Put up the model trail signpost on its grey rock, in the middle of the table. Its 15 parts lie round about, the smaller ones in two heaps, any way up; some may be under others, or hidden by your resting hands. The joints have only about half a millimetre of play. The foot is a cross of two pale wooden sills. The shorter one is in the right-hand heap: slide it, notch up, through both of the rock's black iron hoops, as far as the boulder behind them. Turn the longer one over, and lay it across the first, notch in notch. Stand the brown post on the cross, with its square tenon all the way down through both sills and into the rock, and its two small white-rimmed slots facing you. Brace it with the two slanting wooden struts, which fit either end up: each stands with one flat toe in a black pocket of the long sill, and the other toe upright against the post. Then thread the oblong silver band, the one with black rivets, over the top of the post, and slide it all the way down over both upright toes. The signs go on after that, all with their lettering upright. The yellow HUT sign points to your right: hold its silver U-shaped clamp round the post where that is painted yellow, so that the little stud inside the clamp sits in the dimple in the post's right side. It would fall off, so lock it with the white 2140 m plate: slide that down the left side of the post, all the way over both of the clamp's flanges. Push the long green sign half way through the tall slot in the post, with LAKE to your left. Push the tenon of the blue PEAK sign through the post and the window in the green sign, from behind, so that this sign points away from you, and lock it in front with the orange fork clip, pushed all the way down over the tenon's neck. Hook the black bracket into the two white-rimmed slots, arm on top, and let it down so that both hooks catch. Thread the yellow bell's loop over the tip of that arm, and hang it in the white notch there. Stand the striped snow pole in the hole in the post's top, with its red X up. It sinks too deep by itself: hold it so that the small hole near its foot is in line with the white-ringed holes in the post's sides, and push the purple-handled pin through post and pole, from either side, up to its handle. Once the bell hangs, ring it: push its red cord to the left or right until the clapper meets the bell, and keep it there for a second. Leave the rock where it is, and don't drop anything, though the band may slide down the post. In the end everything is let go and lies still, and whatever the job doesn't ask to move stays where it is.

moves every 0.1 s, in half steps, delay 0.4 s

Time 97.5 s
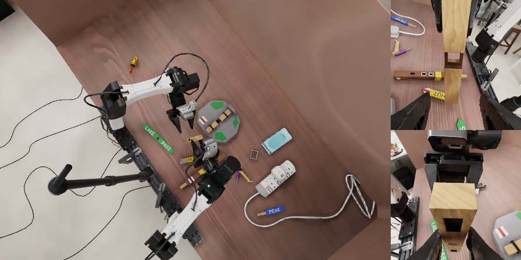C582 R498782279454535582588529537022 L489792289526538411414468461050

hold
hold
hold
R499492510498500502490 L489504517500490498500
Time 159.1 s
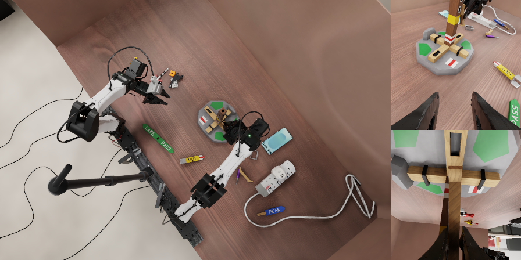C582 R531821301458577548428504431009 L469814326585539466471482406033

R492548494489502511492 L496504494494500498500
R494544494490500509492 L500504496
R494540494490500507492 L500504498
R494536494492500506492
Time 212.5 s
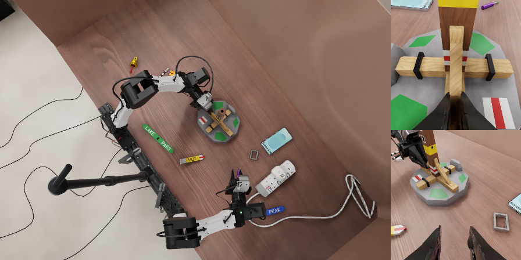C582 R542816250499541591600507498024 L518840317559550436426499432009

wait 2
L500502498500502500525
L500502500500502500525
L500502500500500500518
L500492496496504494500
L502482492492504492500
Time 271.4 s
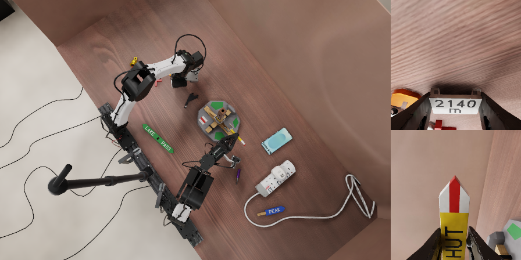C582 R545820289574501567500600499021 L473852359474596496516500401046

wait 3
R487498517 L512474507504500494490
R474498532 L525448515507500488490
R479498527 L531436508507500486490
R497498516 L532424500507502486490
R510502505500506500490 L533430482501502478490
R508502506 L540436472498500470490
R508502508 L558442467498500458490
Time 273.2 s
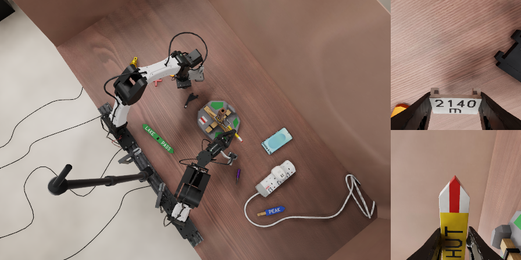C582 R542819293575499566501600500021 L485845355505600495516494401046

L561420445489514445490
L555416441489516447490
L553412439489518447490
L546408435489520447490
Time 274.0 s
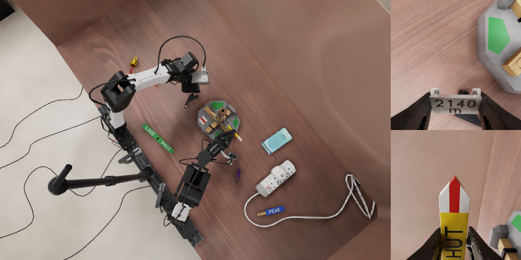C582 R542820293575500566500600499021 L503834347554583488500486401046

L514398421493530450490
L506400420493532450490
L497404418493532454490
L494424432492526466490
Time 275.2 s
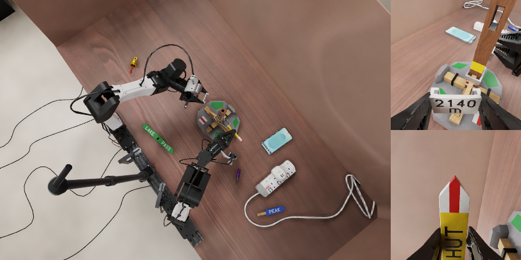C582 R542820293575500566500600499021 L510809327585539465464494407046

L488456463499514486490
L488454463499514484490
L488456465499514484490
L488460469499512488490
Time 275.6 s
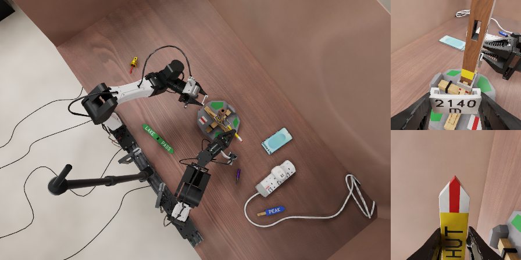C582 R542820293575500566500600499021 L509806324585533460459497409046

L490466470500510492490
L493466474500508492490
L493468476500508494490
L493470476500508494490
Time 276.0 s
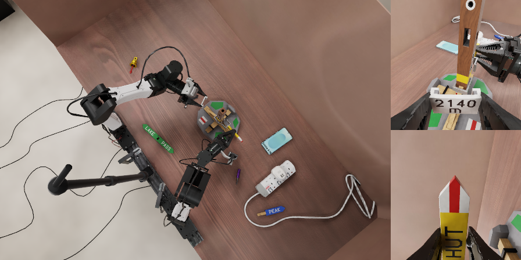C582 R542820293575500566500600499021 L508804322586530458456499410046

L493470476500506492490
L493474480500506494490
L495486488
L498496496
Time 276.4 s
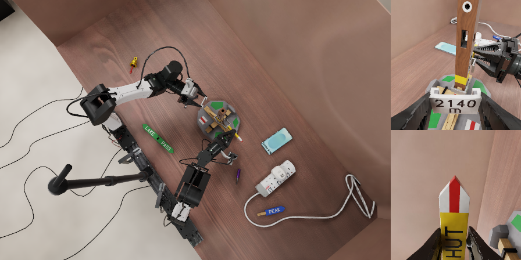C582 R542820293575500566500600499021 L508803322585529457455499411046

hold
hold
hold
R498500502500498502490
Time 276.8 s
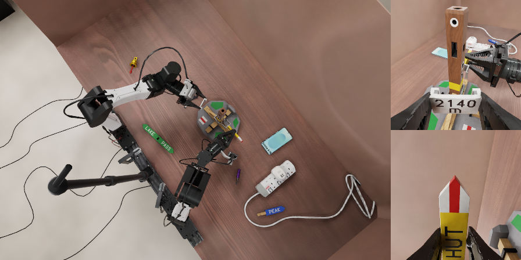C582 R542820293575500566500600499021 L507800319585526454453501412046

R496502506
R494498508
R493496510
R490500509
R492500506
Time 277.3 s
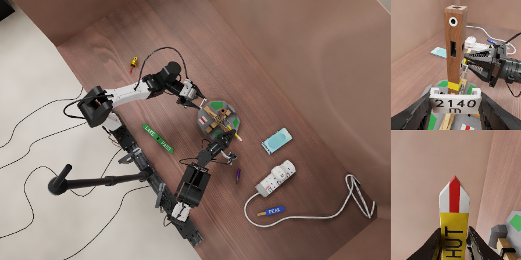C582 R542820293575501566500600499021 L507800319585527454452500412046

R494502504
R498500504
R498502502
R498502502
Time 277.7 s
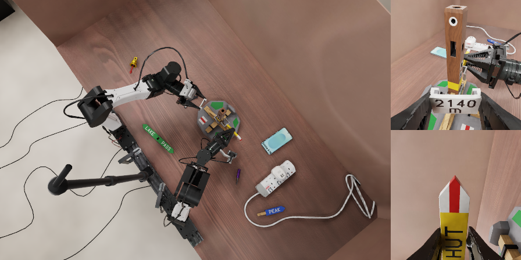C582 R540820295574500568500600499021 L507800319585527454452500412046

hold
R500500500
R500500500
R498500500
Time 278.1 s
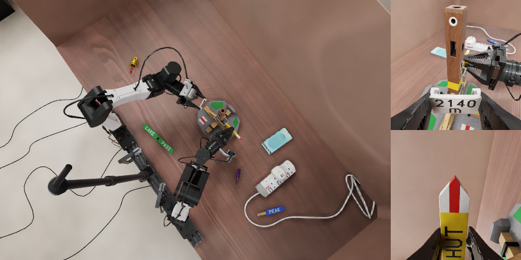C582 R540820296573501568500600499021 L507800319585527454452500412046

hold
R498500500
R498500502
R498500502
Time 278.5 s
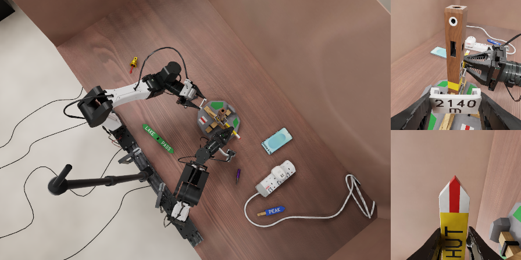C582 R539820296573500568500600499021 L507800319585527454452500412046

R498500502
hold
hold
hold
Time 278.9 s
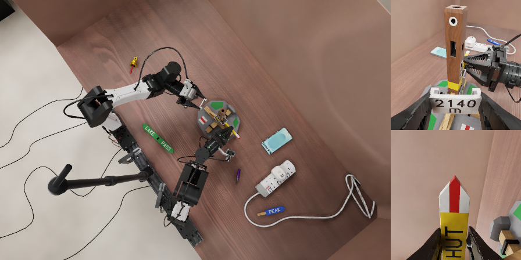C582 R539820297573500568500600499021 L507800319585527454452500412046

hold
hold
hold
hold
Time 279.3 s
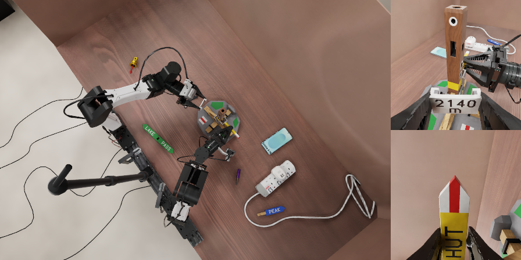C582 R539820297573500568500600499021 L507800319585527454452500412046

R496500504
R494502506
R494500508
R494500506
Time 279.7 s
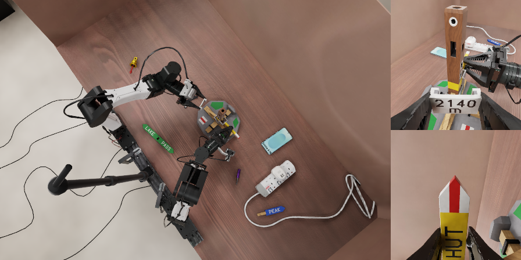C582 R539820297574501567500600499021 L507800319585527454452500412046

R494498506
R494500506
R494500506
R494500506
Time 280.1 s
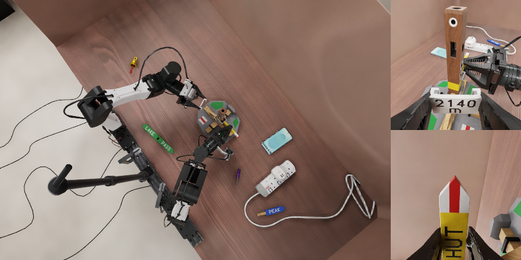C582 R538820298574501567500600499021 L507799319585527454452500412046

R494500506
R494500506
R494500504
R496500504
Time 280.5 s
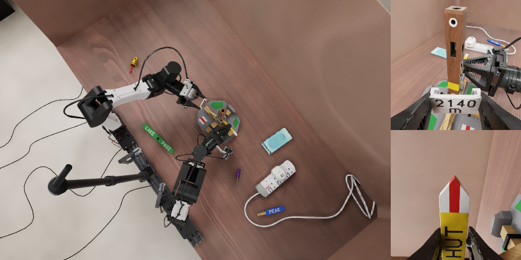C582 R537820299574501567500600499021 L507799319585527454452500412046

R498500504
R498500502
hold
hold
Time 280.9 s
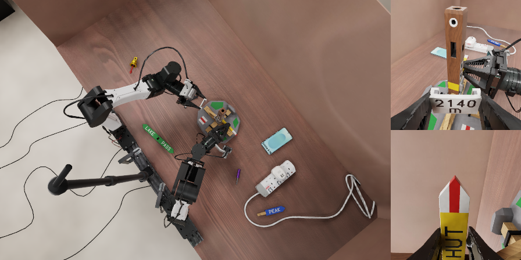C582 R535820300574501567500600499021 L507799319585527454452500412046

hold
hold
L518498505502506500490
L537498510504514500490
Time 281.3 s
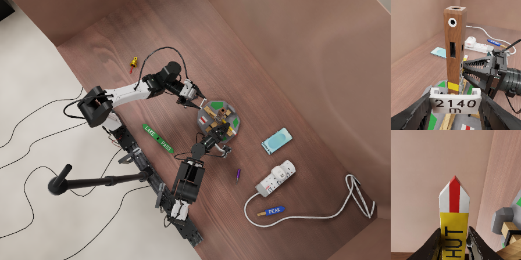C582 R535820301574500567500600499021 L507799319585527454452500412046

L550502507506524496490
L552514497506534494490
L547520485504540492490
L547518477503542488490
L538524466501538490490
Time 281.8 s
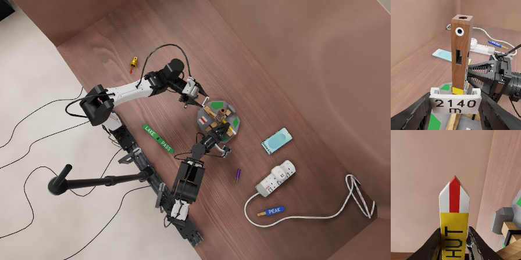C582 R535820301574500567500600499021 L511797321584527453451501413046

L530530458498534494490
L516528465498524498490
L510530471498518498490
L507530476496514500490
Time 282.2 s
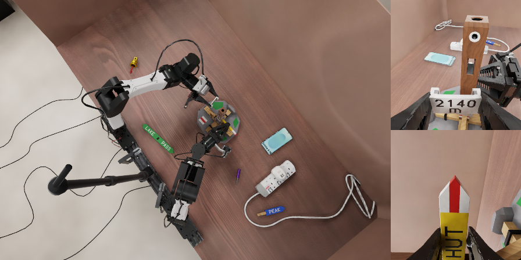C582 R535820301574500567500600499021 L520799321575527440437502422046

L509532475494512502490
L505530480494510502490
L503530484494508502490
L501530486496506500490
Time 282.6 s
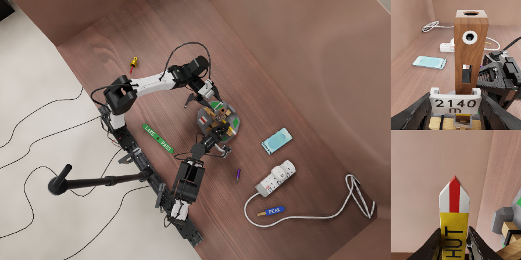C582 R535820301574500567500600499021 L523801316569527433430503429046

L501534486494506502490
L499540484492506504490
L497548482492506506490
L495548482490506509490
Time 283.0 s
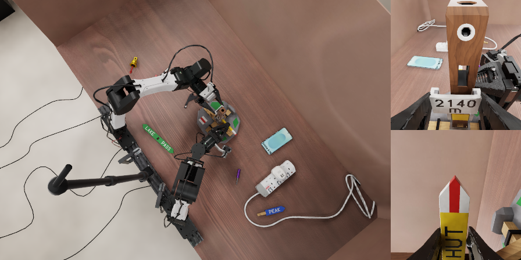C582 R535820301574500567500600499021 L524803313567527431428503431046

L491548482491504511490
L491546482491504511490
L491546482491506513490
L491544482491506513490
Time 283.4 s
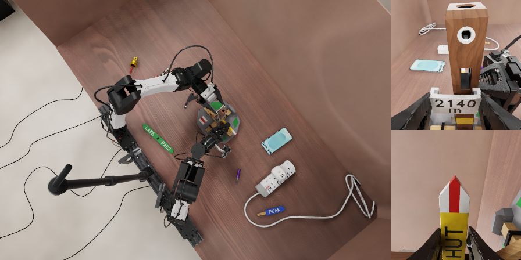C582 R536820300575500566500600499021 L526803313567526431427506431045

L491544482491506511490
L491536484492504508490
R496500504 L493522486494504504490
R498500504 L495508490
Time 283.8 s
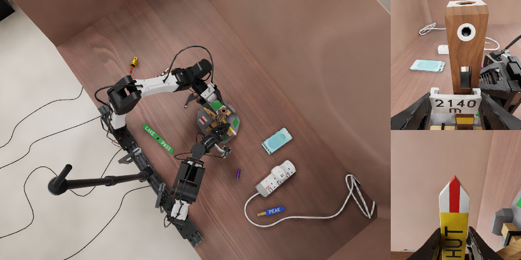C582 R536820300575501566500600499021 L526804313567526431428505431045

L498500496
L498498504
L498496504
L498496504
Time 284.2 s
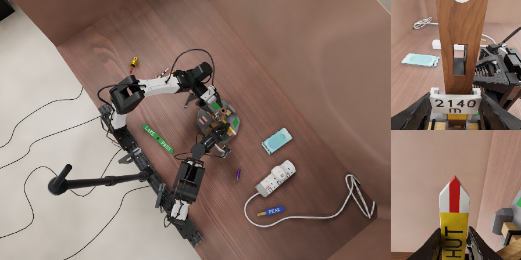C582 R535820300575501566500600499021 L525809311565527429426500433045

L498496504
L498498504
L500498504
L500498504
L500498504
hold
L500502502
